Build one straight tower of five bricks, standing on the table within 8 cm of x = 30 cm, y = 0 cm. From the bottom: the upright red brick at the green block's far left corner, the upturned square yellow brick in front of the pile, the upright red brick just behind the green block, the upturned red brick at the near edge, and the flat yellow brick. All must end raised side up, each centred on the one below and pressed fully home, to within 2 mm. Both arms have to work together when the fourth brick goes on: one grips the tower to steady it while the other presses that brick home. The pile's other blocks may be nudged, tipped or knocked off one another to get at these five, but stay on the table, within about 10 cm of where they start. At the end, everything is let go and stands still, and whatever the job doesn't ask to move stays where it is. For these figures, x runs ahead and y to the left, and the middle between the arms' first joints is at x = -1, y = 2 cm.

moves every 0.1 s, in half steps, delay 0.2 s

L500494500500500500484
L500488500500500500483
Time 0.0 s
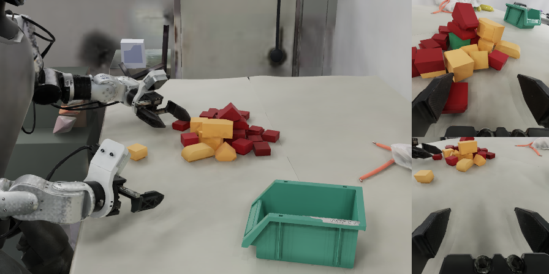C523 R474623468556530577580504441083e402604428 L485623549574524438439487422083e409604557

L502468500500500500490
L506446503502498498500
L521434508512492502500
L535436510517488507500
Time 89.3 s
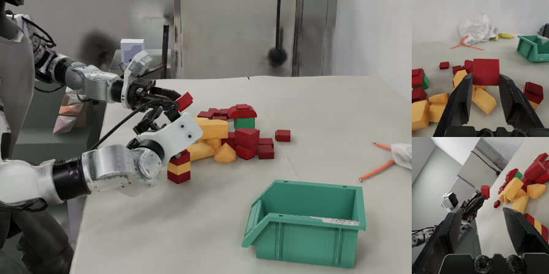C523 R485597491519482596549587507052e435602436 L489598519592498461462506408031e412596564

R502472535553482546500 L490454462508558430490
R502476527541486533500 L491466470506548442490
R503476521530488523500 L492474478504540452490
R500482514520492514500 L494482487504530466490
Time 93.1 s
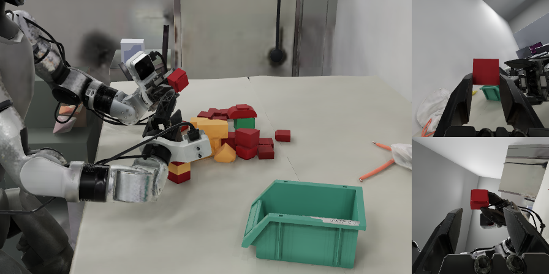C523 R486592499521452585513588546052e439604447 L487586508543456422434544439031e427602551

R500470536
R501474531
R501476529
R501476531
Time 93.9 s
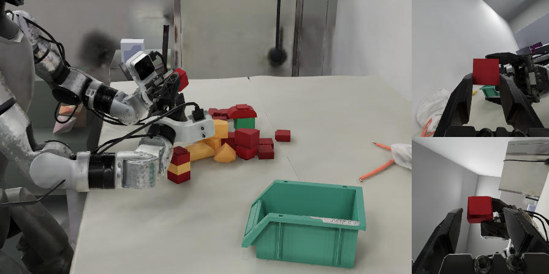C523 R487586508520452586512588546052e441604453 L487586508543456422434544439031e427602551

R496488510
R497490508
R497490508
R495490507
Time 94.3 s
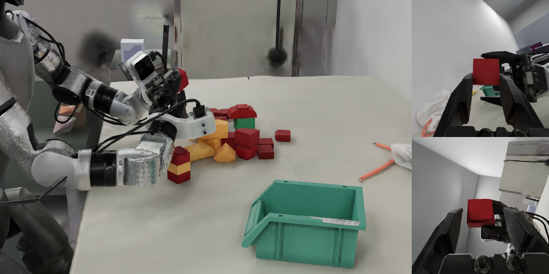C523 R488585509520452585512588546052e441603453 L487586508543456422434544439031e427602551

R495492507
R495492507
R495492507
R495492505
R495492505
R495492505
R495492505
R495492505
R495492505
R495492505
R495492505
R495492505
R497494506
R497496506
R497498504
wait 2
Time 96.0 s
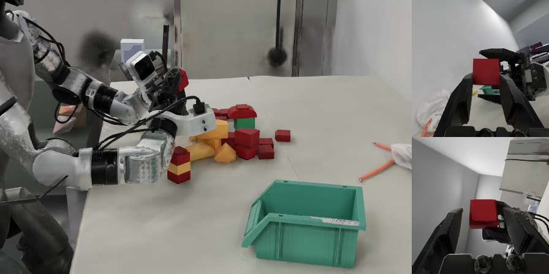C523 R487585510519452585513588547052e442603454 L487586508543456422434544439031e427602551

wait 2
R500500502500498500460
R500500502500500500460
R500500502500500500462
R498500502500498500470
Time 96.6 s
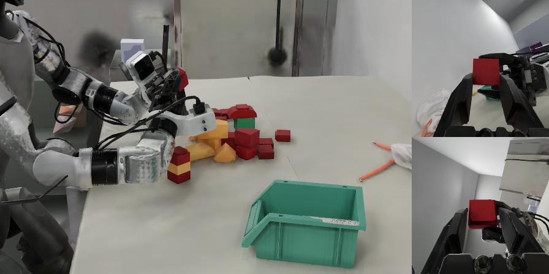C523 R488585510519452585513588547031e442603454 L487586508543455422435544439031e427602551

R498500502500498500470
R498500502500498500470
hold
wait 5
L498502500502500500522
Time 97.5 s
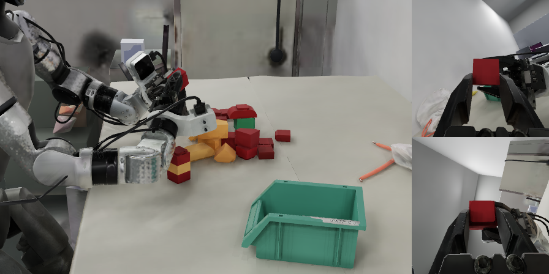C523 R488585510519452585513588547031e442603454 L487586508543455422434544439031e427602551

L498502500502500500522
L498502500502500500519
L498502498
hold
hold
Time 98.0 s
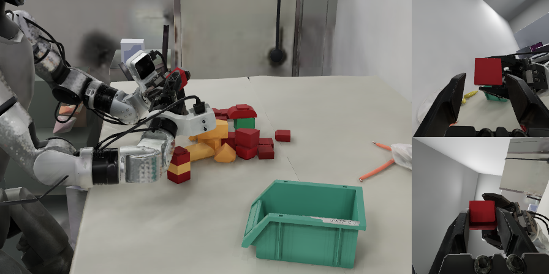C523 R487585510518452586513588547031e442603454 L488586508544456422435544439051e427602551

hold
L495504503
L494506509
L486514524
L479522539500498502500
L476536543502494513500
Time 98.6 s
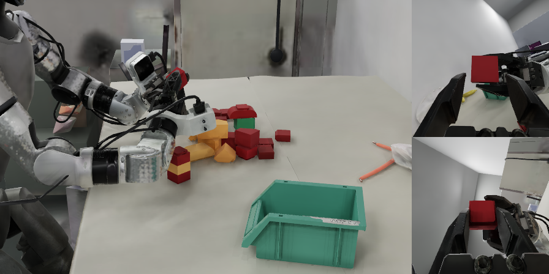C523 R487585510518452586513588547031e442603454 L486587509543457420433545440051e425602552

L477544537505492521500
R499502492 L482552509510490536500
R498506486 L488560486514488549500
R496514475498502498490 L490572462520488562500
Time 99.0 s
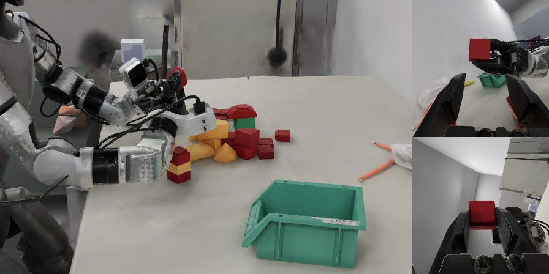C523 R487584510518452586513587547031e442603453 L482597515554470422430535438051e418601557

R495522469496502497490 L494578450522486571500
R495524479485504491490 L495580448522486573500
R496520487478506488490 L494580452522486571500
R499522492465510480490 L494566464516488560500
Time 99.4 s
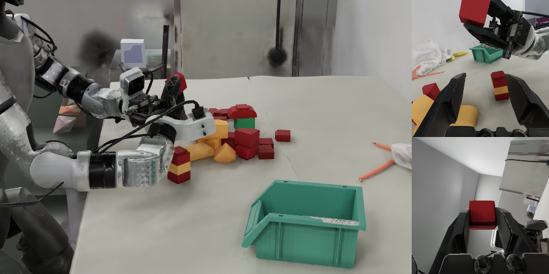C523 R487586506518453586515588545031e441603451 L482609509565500424425517436051e413597562

R502526490456514474490 L495552473512490547500
R506530487443518464490 L495534483507492530500
R507534485434520458490 L496520489505494519500
R509536483425524453490 L499504494501498508500
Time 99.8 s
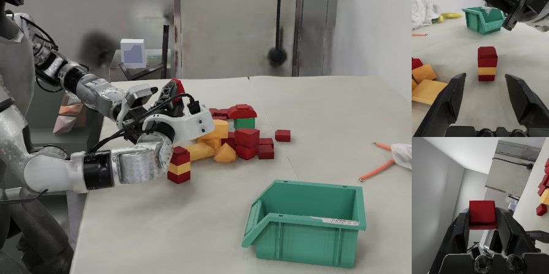C523 R486590505517472594531593522031e440603446 L481619503566527430427501432051e415595564

R507540483421526450490 L501496496
R509540481418526445490 L502494498e495508495
R510540477416528443490 L502494498e495508495
R512540476418528445490 L504492501
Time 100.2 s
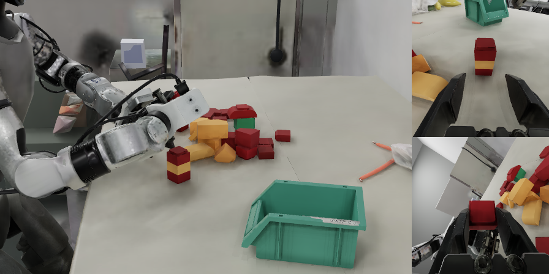C523 R487596503526510596557579476031e439602441 L480621503565531431427499431051e415595563

R511538473422526448490 L504492503
R513536474429524455490 L502492500
R512532476434522460490e507498505 L502492500
R512528478447520467490 L502494500
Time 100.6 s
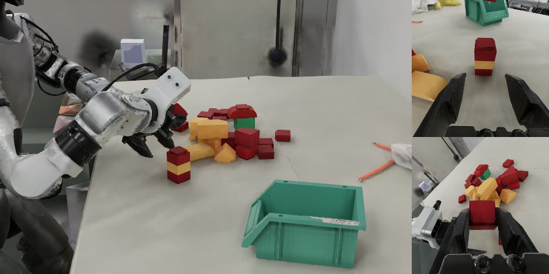C523 R487602500546540579571538440031e439601439 L480621503565531431427498431051e415596563

R512526480456518472490 L502494500
R511528482471514481490 L502494500
R511530484478510488490 L502494500
R511530486489508492490 L502494500
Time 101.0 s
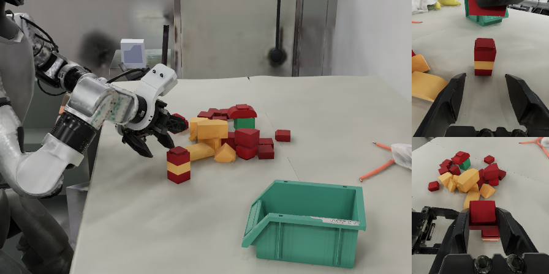C523 R488606499559551563570507429031e439601439 L480621503565531431427498431051e415596563

R513528486493508495490 L502494500
R510524488498508498490 L502494500
R510520488498506498490 L502496500
R511518486498506500490
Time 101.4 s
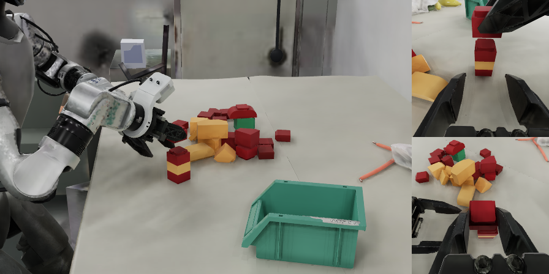C523 R488610498561551561570502428031e438602439 L480620503565531431427499431051e415596563

R513514486498506500490
R513510486498506500490
R511508486498508500490
R511506486498508500490
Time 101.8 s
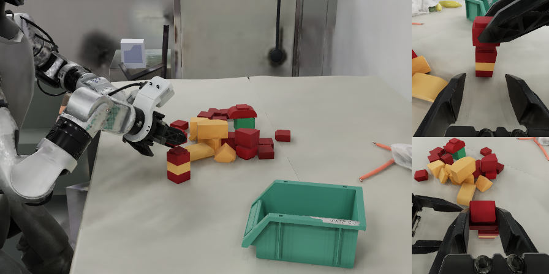C523 R488612499561551561570503428031e437602438 L481620503565530431427499431051e415596563

R511506486498506500490
R508506487498506500490
R509506485498506500490
R511504486498506500490
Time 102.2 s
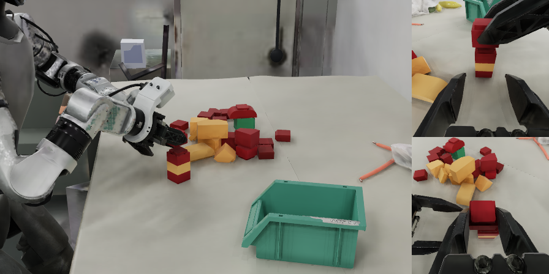C523 R488612498561551561570502428031e437602438 L481620503565530431427499431051e415596563

R510504488498506500490
R510504488498506500490
R511504486498506500490
R510504488498506500490
R511504486498506500490
R511504486498506500490
R511504486498506500490
R511504486498506500490
R511504486498506500490
R510504488498506500490
R508502491
R503502494
R503502496
hold
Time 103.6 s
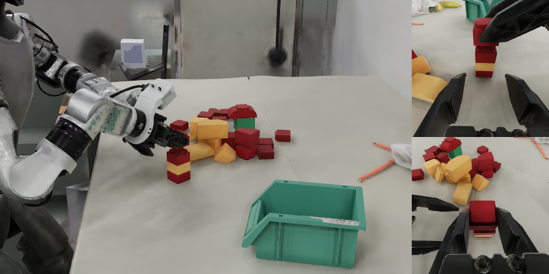C523 R489612497562552559568502427031e437602438 L481620503565530431427499431051e415596563

hold
L505502495
L508506489
L518514477
L526524468
L525524470
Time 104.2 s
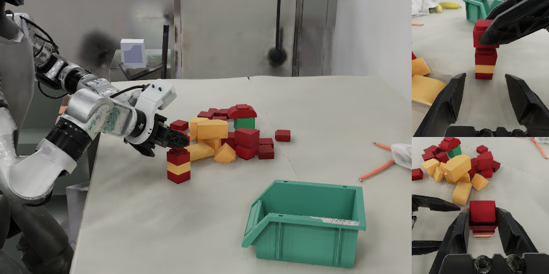C523 R489612497562552559568502427031e437602438 L482620501566529430427498431051e417598561

L522522479
L515516482
L515512482
L513510486
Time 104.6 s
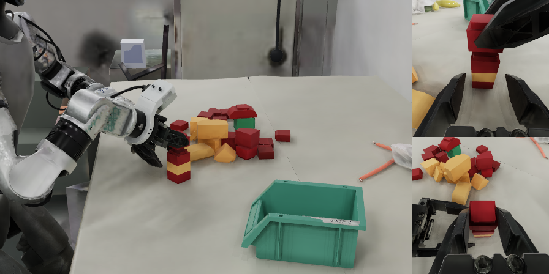C523 R489612497562552559568502427031e437602438 L486623496565529430427498431051e420601557

L512508488
L508504491
L505502493
L501500496
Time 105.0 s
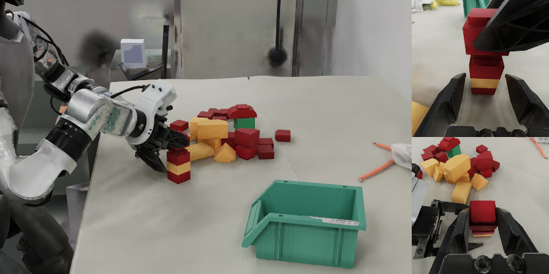C523 R489612497562552559568502427031e437602438 L488625494566530431428498431051e422602555

L501498496
L501498496
L501498496
L501498496
L501498496
L501498496
hold
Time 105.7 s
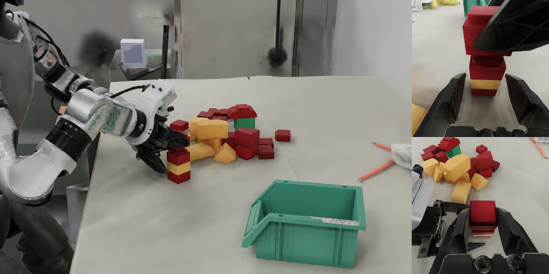C523 R489612497562552559568502427031e437602438 L488625494566530431428498431051e423602554

hold
hold
L500500498500502500460
L500500500500502500460
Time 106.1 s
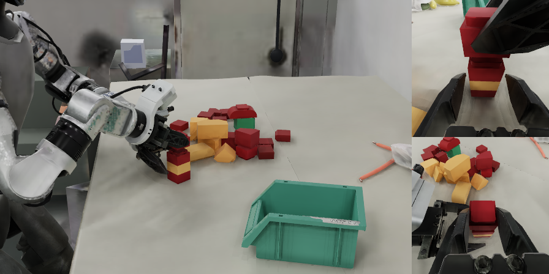C523 R489612497562552559568502427031e437602438 L488625494565530430427499431051e423602554

L500500500500502500462
L498500500500500500470
L500500502500500500470
L500500500500500500470
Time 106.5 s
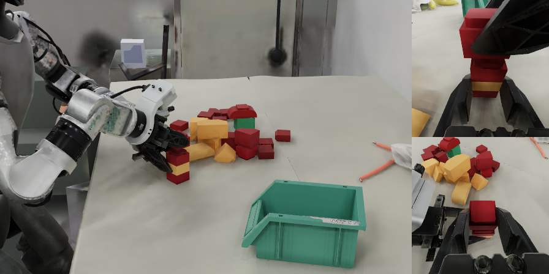C523 R489612497562552559568502427031e436602438 L488625494565530430427499432031e423602554

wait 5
R498500500
R496502497500500498490
R497504495
R499502496
R498506500
R496508501
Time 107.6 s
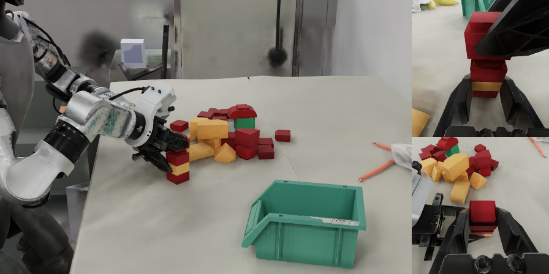C523 R489613496563551558567502426031e436602437 L488625493565530430427499432031e423602554

R496510499
R498510498
R498508500
R498508500
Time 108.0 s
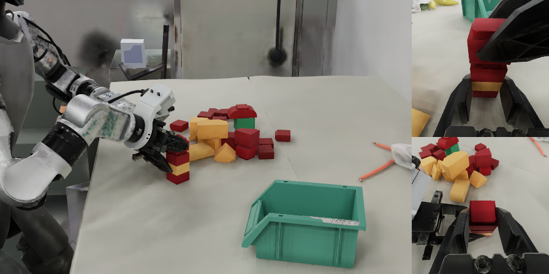C523 R489614496563551559567502426031e435603437 L488625493565530430427499432031e423602554

R496508497
R496508497496496501490
R496510497495492503490
R496510497495490503490
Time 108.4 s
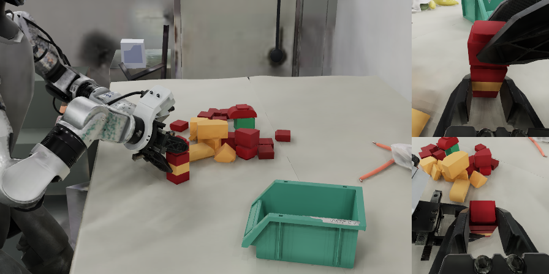C523 R489615496563550559568502426031e434603436 L488625493565530430427499432031e423602554

R494512497495490503490
R494514497495500503490
R495516495493510503490
R495518495493516505490
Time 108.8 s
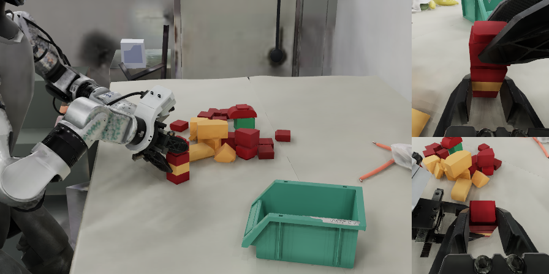C523 R489615496561550562570502429031e435602436 L488625493565530430427499432031e423602554

R493518493493518507490
R490528490492510511490
R484538487490500512490
R480554484487492518490
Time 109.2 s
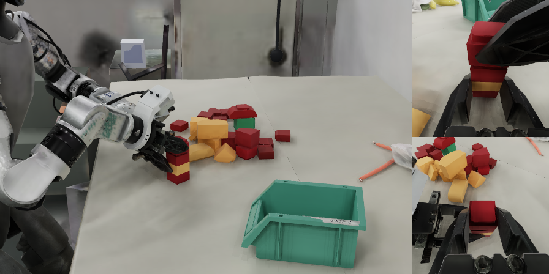C523 R489615496566551555564501423031e434603437 L488625494565530430427499432031e423602554

R475568480482490521490
R475568480482492521490
R477564480482494519490
R479560480483498517490
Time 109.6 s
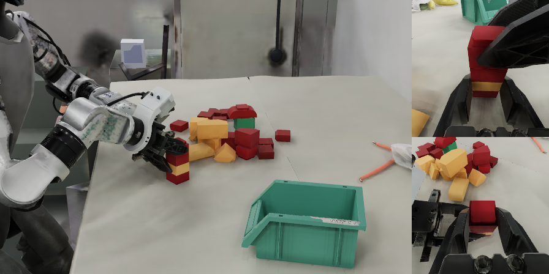C523 R489616496564551558566503425031e434603437 L488625493564530430427499432031e423602554

R481556481483498517490
R486534487488500510490
R495510495495498503490
R498502498496500499490
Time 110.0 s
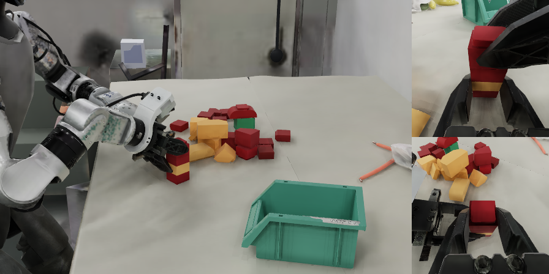C523 R489616496563551559567502426031e434603436 L488625494565530430427499432031e423602554

R500496502498498498490
hold
hold
hold
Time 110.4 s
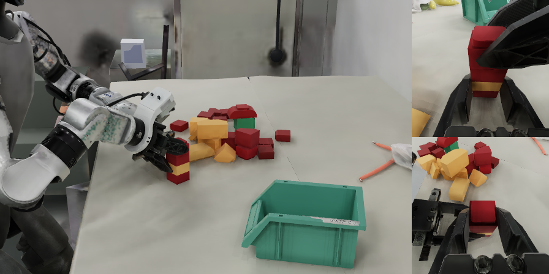C523 R489616496563551558567502426031e434603436 L488625494565530430427499432031e423602554

hold
R498500500498500500522 L500500500500500500514
R498500500498500500522 L500500502500500500512
R498500500500500500519 L500500502500500500510
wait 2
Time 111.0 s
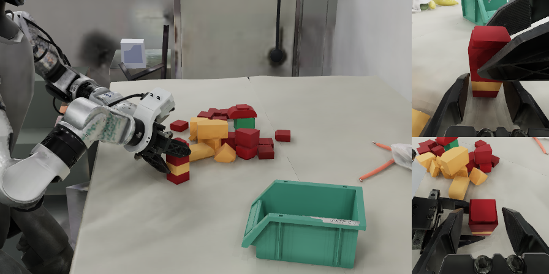C523 R489616496563552558567501426051e434603436 L488625493565530430427499432042e423602554

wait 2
R496496497 L495498505
R493492495 L492494509
R481480482 L479484527
R471474471 L469474541500496502500
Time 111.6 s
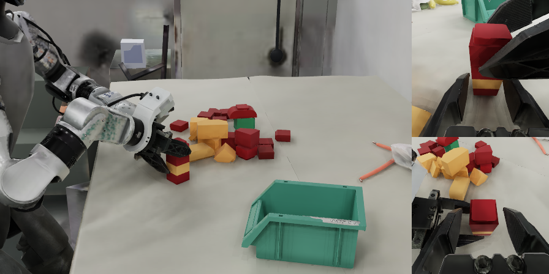C523 R488615496563551559568501426052e433603435 L488625495565531430427499432042e422600556

R465470453500494498500 L468470566503488507500
R465468445503490496500 L477464577504482511500
R475474435509480493500 L496470595507472517500
R485476435516474489500 L511476603510464524500
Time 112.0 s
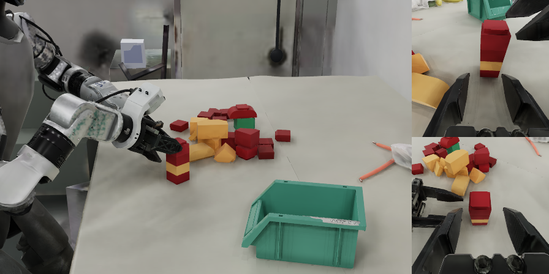C523 R483612487562551559569500427052e428600429 L482622506567536435431499428042e416595563

R502480431515474484500 L521482613513458529500
R509482437515474484500 L522486621515454531500
R510486453510482488500 L521490613515458529500
R510492465506490491500 L521488601514462527500
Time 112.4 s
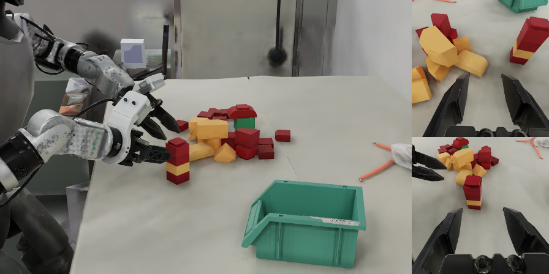C523 R480609477553543573580503440052e419595419 L485619526573552456450497414042e413586569

R505494481503496494500 L517500576509470520500
R504498487 L512510559506478513500
R504500490 L506516534503488507500
R503502492 L506516521504492503500
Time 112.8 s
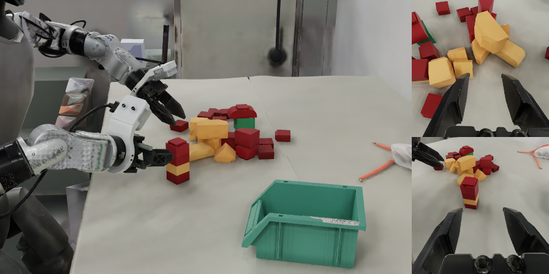C523 R481608474551538577583502444052e416593418 L487619538572563471465497406042e414580571

R503502492 L506510511
R503502492 L504506511
R503502492 L506500511
R503502492 L507498509
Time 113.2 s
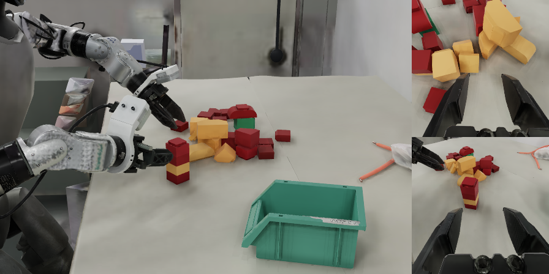C523 R481608474551538577583502444052e416593418 L487621540571565473467497406042e414581571

R503502492 L505498509
R501502496 L505498509
L505498509
L505498509
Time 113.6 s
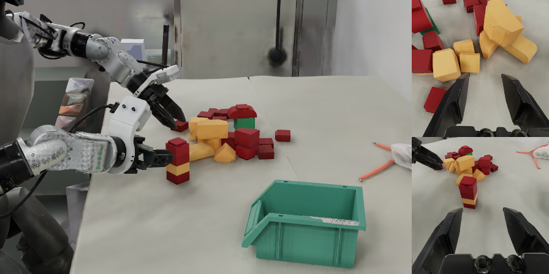C523 R481608473552538577582502443052e416593418 L487621540571565473467497406042e414581571

L505498509
L505498509
L505498509
L505498509
L505498509
L505498509
L505498509
L505498507
L503498505
L504496503
L504496503
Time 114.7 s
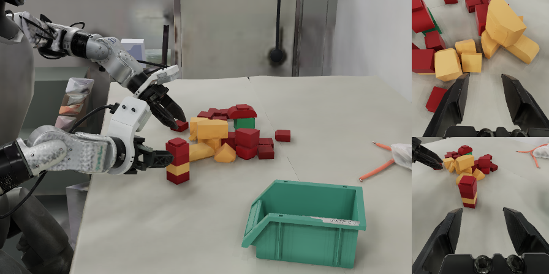C523 R481608473552538576582502443052e416593418 L487621541572565474468498405042e414581571

L502496502
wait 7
L500504498
L502506498
L507514497
L509522497
L511528496502500500500
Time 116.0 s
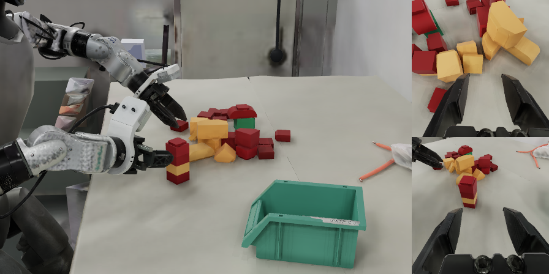C523 R481608473552538576582502443052e416593418 L488621541572564475468498405042e415581571

L513530494
L514524498
L511520506
L511510516
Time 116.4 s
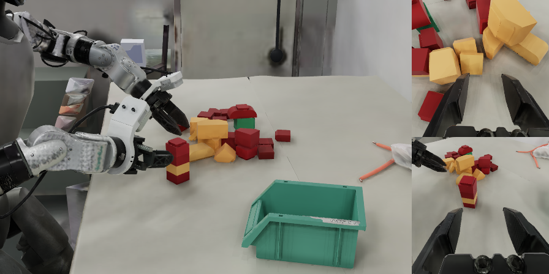C523 R481608473552538576582502443052e416593418 L490626541572565475469499405042e416584570

L513504518
L513502517
L514502515
L517504505
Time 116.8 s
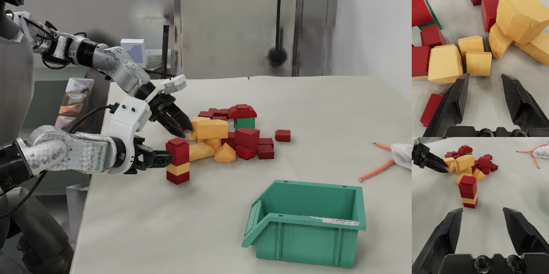C523 R481608473552538576582502443052e416593418 L491627543572565475469499405042e417585569

L519504497
L518506491
L517508493
L513506494
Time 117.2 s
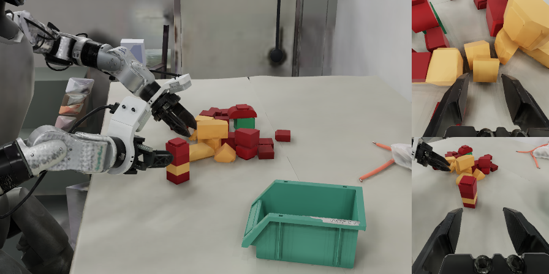C523 R481608473552538576582502443052e416593418 L494627544573564475469499405042e419585568

L509506497
L503504496
L503502496
L503500496
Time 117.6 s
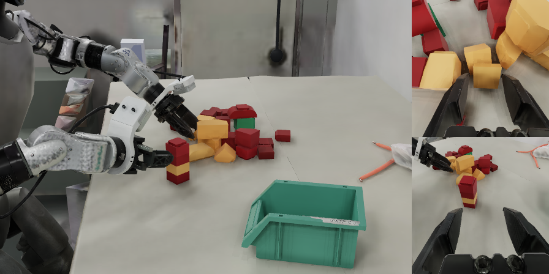C523 R481608473552538576582502443052e416593418 L496628543572565476469499405042e421586567

L503500496
L501500496
L501500496
L503500496
L503500496
L501500496
hold
hold
hold
L501500496
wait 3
L500500498502502500460
L500500498502502500460
L500500498502502500471
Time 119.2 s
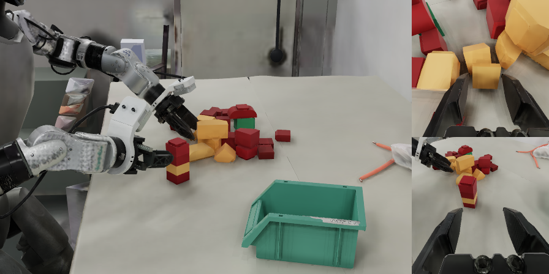C523 R481608473552538576582502443052e416593418 L496628543572565476468499405030e421586567

L500500498500500500471
L500500498500500500471
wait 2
L496498499
L494498501
L485494506
L478488512
